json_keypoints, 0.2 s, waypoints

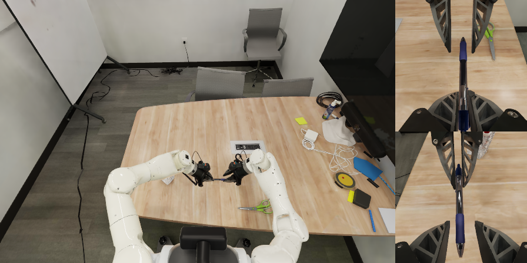R 468 -124 166, 0 64 -77, 100 -1 0, 27. L 466 -39 157, 1 -65 -76, -100 -1 0, 10. Camera -84 2 1196, 66 3 -75, 3 -100 -2
{"right": {"points": [467.5, -200.9, 258.1, 444.0, -123.5, 166.4, 491.2, -123.8, 166.2]}, "left": {"points": [465.1, 39.3, 248.3, 451.0, -39.0, 157.1, 481.1, -38.7, 157.3]}}

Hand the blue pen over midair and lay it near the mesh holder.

{"right": {"points": [459.8, -232.8, 293.6, 436.7, -155.1, 201.9, 485.1, -155.6, 202.1]}, "left": {"points": [459.7, 47.2, 242.1, 457.1, -31.5, 151.0, 477.0, -29.7, 151.1]}}
